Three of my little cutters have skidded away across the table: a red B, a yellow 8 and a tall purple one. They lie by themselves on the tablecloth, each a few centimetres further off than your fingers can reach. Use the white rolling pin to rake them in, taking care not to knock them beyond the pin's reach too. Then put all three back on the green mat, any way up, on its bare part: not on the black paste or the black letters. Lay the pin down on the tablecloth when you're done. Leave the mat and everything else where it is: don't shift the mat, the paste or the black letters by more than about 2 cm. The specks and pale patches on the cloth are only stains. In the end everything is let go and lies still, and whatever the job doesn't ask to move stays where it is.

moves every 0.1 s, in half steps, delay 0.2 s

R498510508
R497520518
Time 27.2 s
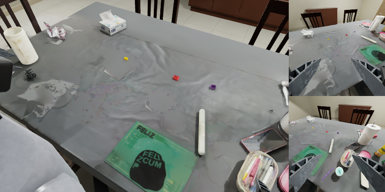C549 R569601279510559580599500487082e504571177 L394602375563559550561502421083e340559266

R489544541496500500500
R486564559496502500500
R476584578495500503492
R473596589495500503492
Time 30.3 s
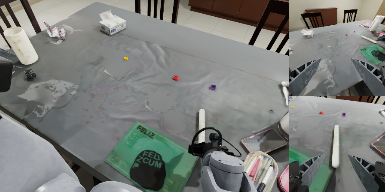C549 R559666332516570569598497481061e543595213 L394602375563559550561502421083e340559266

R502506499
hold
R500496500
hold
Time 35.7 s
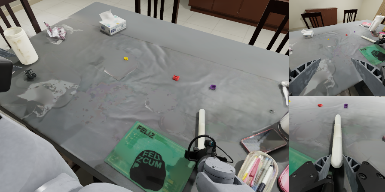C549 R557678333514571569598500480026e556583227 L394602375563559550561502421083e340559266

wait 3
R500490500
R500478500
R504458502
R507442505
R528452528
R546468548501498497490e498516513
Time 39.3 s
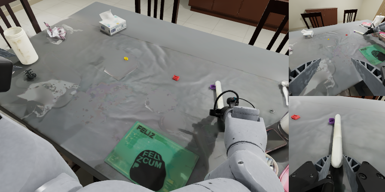C549 R587678379508572569599500488026e546595276 L394602375563559550561502421083e340559266

R478500506500484500490
R462502506500478500490
R456502504499476498490
R452500505500474500490
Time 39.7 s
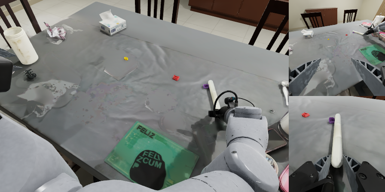C549 R583678379499573568600500501026e545595279 L394602375563559550561502421083e340559266

R450500501500472500490e493508504
R454500496499472498490e492508502
R448500498500474504490
R446502494499472503490
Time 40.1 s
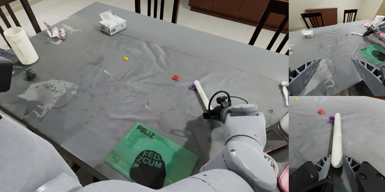C549 R573678379486573566598499522026e544595280 L394602375563559550561502421083e340559266

R451500491499472498490
R454500487499472498490
R456500484500472500490
R460500482500472500490
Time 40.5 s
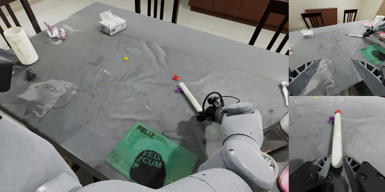C549 R562678378472574561591500542026e544595280 L394602375563559550561502421083e340559266

R459500480500472500490
R462500482499474498490
R467500482499476498490e495510499
R479498487500484500490e494512497
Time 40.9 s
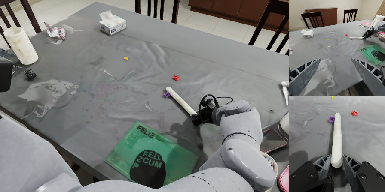C549 R553678374460574554581500559026e544595280 L394602375563559550561502421083e340559266

R481500495500494504490
R492494498
R498484501
R507466505
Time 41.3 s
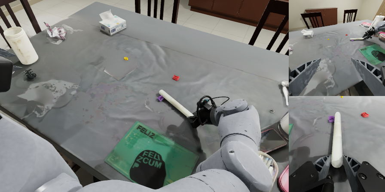C549 R550677372456574550575501566026e544595280 L394602375563559550561502421083e340559266

R515452505
R514456508
R510470506
R505486501
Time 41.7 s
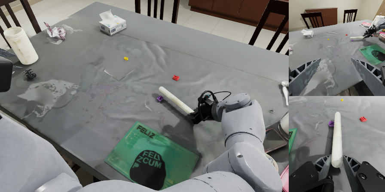C549 R551670373456574550575500566026e546594278 L394602375563559550561502421083e340559266

R503494501
hold
hold
R492498498500498500490
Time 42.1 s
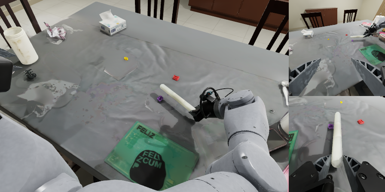C549 R552669374456574550575500566026e547593277 L394602375563559550561502421083e340559266

R481498495500494500490
R457500490500484500490
R438504485500478500490
R412504484500470500490
R398504480499464498490
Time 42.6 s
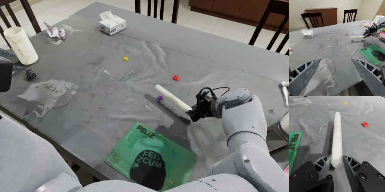C549 R544668372451574546569500573026e547593276 L394602375563559550561502421083e340559266

R398502480499464498490
R402500482500466500490
R426520487498476501490e477524513
R447538491498484501490e469530518
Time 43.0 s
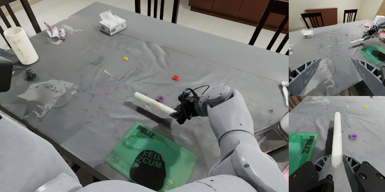C549 R524668368442575533549500587026e546594277 L394602375563559550561502421083e340559266

R467546496499492503490
R485544497
R495532499
R495522499
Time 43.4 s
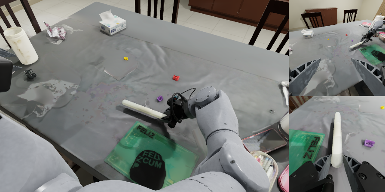C549 R518675368439574528542500591026e542598280 L394602375563559550561502421083e340559266

R497512499
R499506498
hold
hold
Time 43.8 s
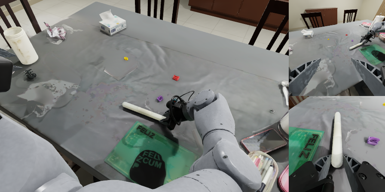C549 R518677368439574528542500591026e540599281 L394602375563559550561502421083e340559266

hold
hold
R497502499500500500521
R498502501500500500521
R500500500500500500516
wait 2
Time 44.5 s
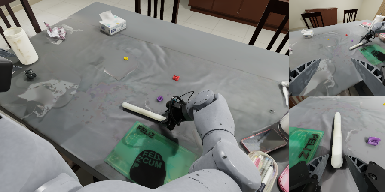C549 R517678367439574528542500591045e540599281 L394602375563559550561502421083e340559266

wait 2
R500490500
R500480500
R500460504
R502442508500504500500
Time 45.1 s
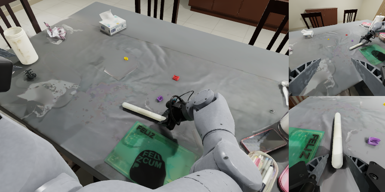C549 R517676367439575527542501591045e541598280 L394602375563559550561502421083e340559266

R504448539502518499500
R505462564501530497500
R497478592501540497508
R490484612502548499508
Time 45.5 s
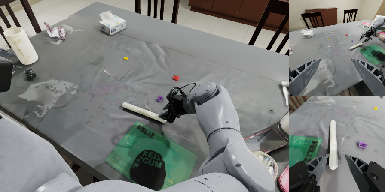C549 R519668374445576534554501584045e542597280 L394602375563559550561502421083e340559266

R489490601500544500507
R489492585500536500500
R490492559501524502500
R489494536499514503500
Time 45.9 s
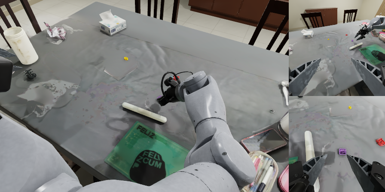C549 R519666394461577550578499562054e537597286 L394602375563559550561502421083e340559266

R497498518498506501500
R495496507
R498496504
hold
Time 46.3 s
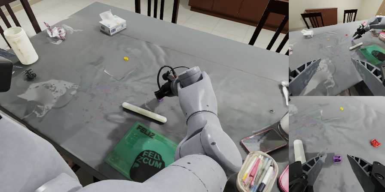C549 R518666399463577552582500558054e534597290 L394602375563559550561502421083e340559266

R498512504
R498528504
R497548502500500500496
R496560500
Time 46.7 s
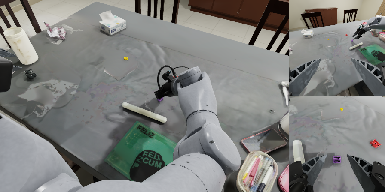C549 R518668399463577552582500558054e532597292 L394602375563559550561502421083e340559266

R495548499
R495530499
R497512502500500500460
R498504501500500500460
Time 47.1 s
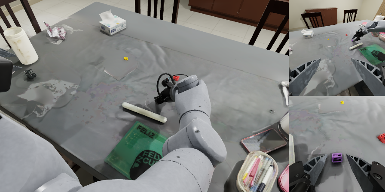C549 R518677399463577552582500558051e527598295 L394602375563559550561502421083e340559266

R498500501500500500463
R500500500500500500474
R500500500500500500474
R500500500500500500474
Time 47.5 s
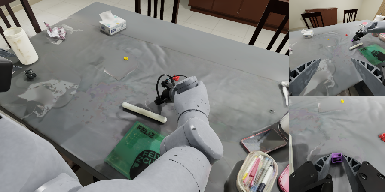C549 R518677399463577552582500558027e526598295 L394602375563559550561502421083e340559266

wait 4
R500488500
R500474500
R502452499
R503438494500498500490
R505448465502486499490
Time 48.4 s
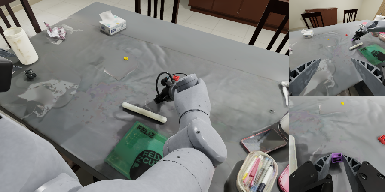C549 R517672399463577552582501558027e530598292 L394602375563559550561502421083e340559266

R507464436502476499490
R512490396500466500490
R511502374500456500490
R515508362498454497490
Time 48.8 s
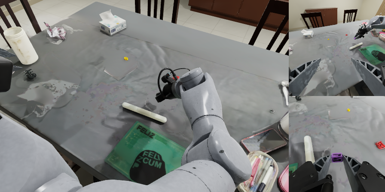C549 R516663388453576546570500571027e540597283 L394602375563559550561502421083e340559266

R514506363498454497490
R512506364499454498490
R512506364499454498490
R510508381499460498490
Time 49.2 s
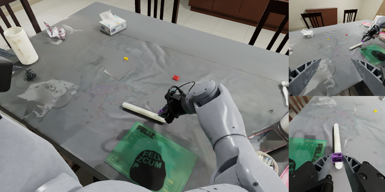C549 R516664360441576526541500591027e549595269 L394602375563559550561502421083e340559266

R508508398499468498490
R505530428497478499490
R505554453497486499490
R502556476498494501490
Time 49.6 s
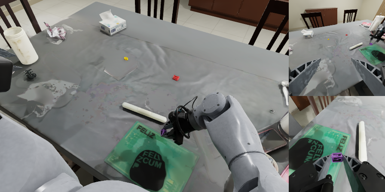C549 R518666340437577511517499599027e553593261 L394602375563559550561502421083e340559266

R497546490
R496530498
R496520498e488518503
R500510500e491514501
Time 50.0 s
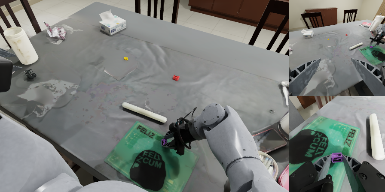C549 R518675336436576509514500599027e552596260 L394602375563559550561502421083e340559266

R496504500
hold
hold
hold
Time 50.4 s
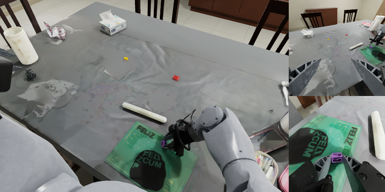C549 R518677336436576509514500599027e550597261 L394602375563559550561502421083e340559266

R500500500500500500516
R500500500500500500516
R500500500500500500513
hold
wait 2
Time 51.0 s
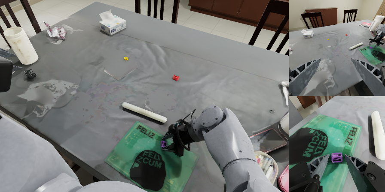C549 R518677336436576509514500599041e551597261 L394602375563559550561502421083e340559266

hold
R500490500 L510508501500504500500
R500478500 L520514502498508501500
R506452499 L547534505498516501500
R513432499500502500500 L567550508499524503500
R546422492503512501507 L590566508496532505494
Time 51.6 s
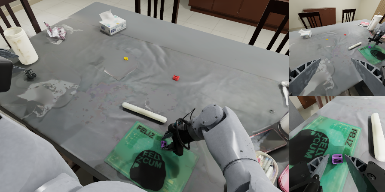C549 R517672336436576508514501599041e552595258 L398605376566559547557502418083e338559272

R573422483503522501507 L604574512496536505494
R600426473500528500511 L612578510496540505493
R605428470501528502508 L612580510496540505500
R608430468501530502512 L612580510496540505494
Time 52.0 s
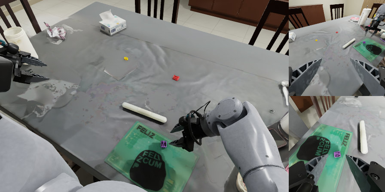C549 R528656334436575517526500597050e557588250 L418620378573562528535502406076e336559294

R607430469501530502509 L612582510497540506500
R606432467501530502512 L610582511499540505494
R607432469501532502508 L609582509499540505500
R607430469501532502511 L606584508498540508495
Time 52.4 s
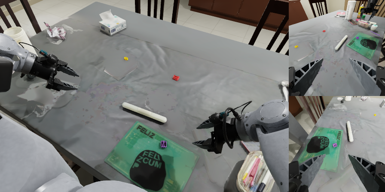C549 R549642328439573531545501589065e560579239 L441635381576564506507501400069e344560325

R605428470503530501508 L607584510498540508500
R592440475503526501509 L609584509500540507495
R576448479503522501506 L608584507500538507500
R550466487500514500505 L594574506501534506495
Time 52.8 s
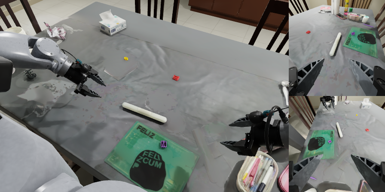C549 R568629322445571544562501578078e561573232 L463652383572568485479501402062e366563351

R534476492500508500500 L583562508501528506500
R514488496e502484496 L555544508500518504500
R504494500e502484496 L539528503501512502500
R504496500 L514514504
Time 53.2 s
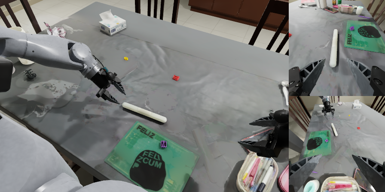C549 R575624321447570547568501574082e561570231 L479664384565570471459500409058e389570361

R503494501 L506504499
hold
hold
hold
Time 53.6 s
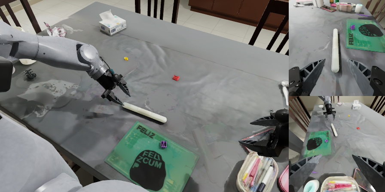C549 R575624320448571547568501574082e561569231 L481666385564571470457500410058e395573362

L503514501
L507526500
L508544498
L508554498
L503546498
L502532499
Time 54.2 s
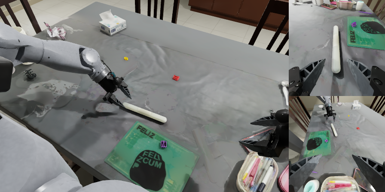C549 R575624320448571547568501574082e561569231 L482673385564571470457500410058e398577361

L503520501
L502514499
L502508499
L498506497
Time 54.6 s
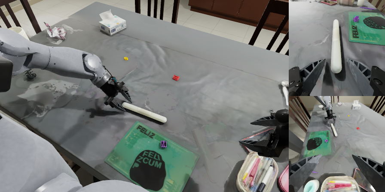C549 R575624320448571547568501574082e561569231 L483678385564571470457500410058e401581361

L497506495
L495506496
L495506496
L495506496
L495506496
L495506496
L495500496
L495496496
L496496498500500500460
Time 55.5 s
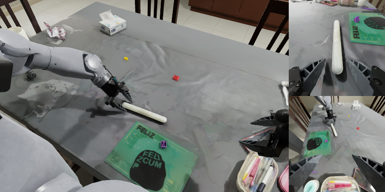C549 R575624320448571547568501574082e561569231 L483678385564570470457500410058e402581361

L498498501500500500460
L501498502500500500460
L501498502500500500475
L502498503500500500475
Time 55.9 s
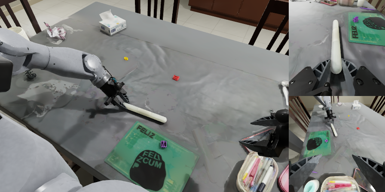C549 R575624320448571547568501574082e561569231 L482678384564571469457500410026e401581361

L502498503500500500475
hold
hold
hold
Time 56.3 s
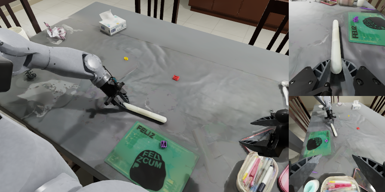C549 R575624320448571547568501574082e561569231 L482678385564571469457500410026e400580361

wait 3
L500486500
L500472500
L504452507502496499490
L505438513502494499490
L517452534502482499490
L526474554502470499490
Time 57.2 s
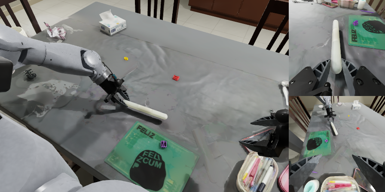C549 R575624320448571547568501574082e561569231 L483670385564571471459499409026e398577362

L532492564500460500490
L538500575500454500490
L542504577500454500490
L543506579500452500490
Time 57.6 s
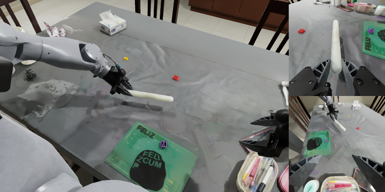C549 R575624320448571547568501574082e561569231 L489666400569571491487500401026e398576362

L544504581500452500490
L545506578498452501490
L540504569500456500490
L537504560500462500490
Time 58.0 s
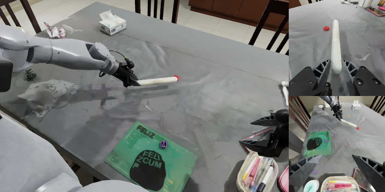C549 R575624320448571547568501574082e561569231 L497667418567572517524500403026e406579361

L526504541498474501490
L518502524500486500490
L507502512500494500490
hold
